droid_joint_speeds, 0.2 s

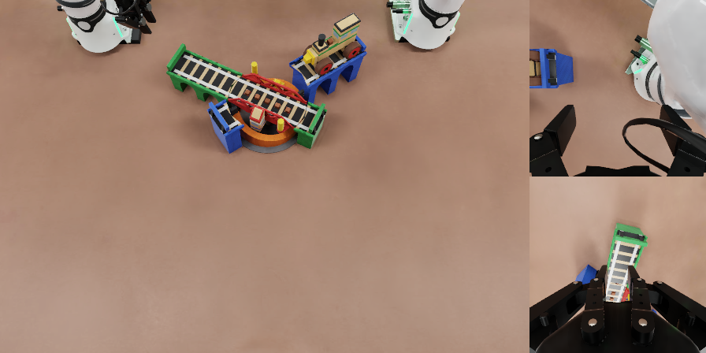R joints 24 -55 21 -162 27 114 131, 195 -275 294, 2 18 -98, -97 23 2, 30. L joints -20 -83 -1 -164 -13 72 124, 80 429 344, -21 -14 -97, -55 84 -1, 82. Camera 859 22 1059, -33 -1 -94, 0 100 -1

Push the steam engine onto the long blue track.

[0.00, 0.00, 0.00, 0.00, 0.00, 0.00, 0.00, 0.66, 0.00, 0.00, 0.00, -0.02, 0.00, 0.00, 0.00, 0.06]
